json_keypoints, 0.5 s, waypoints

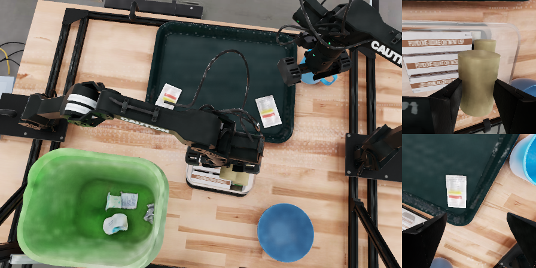R 159 -236 159, -12 10 -99, 39 -91 -14, 74. L -82 -66 125, -9 -29 -95, -7 -95 30, 33. Camera -222 -1 953, 25 2 -97, 12 -99 1
{"right": {"points": [173.7, -248.3, 277.1, 140.7, -193.9, 165.1, 177.3, -279.0, 152.0]}, "left": {"points": [-71.4, -31.5, 239.9, -83.5, -91.4, 133.3, -80.0, -41.3, 117.7]}}

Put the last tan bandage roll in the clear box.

{"right": {"points": [173.8, -248.2, 277.1, 140.7, -193.7, 165.2, 177.5, -279.1, 152.1]}, "left": {"points": [-71.9, -35.0, 215.5, -83.1, -87.3, 106.0, -80.2, -46.7, 94.5]}}
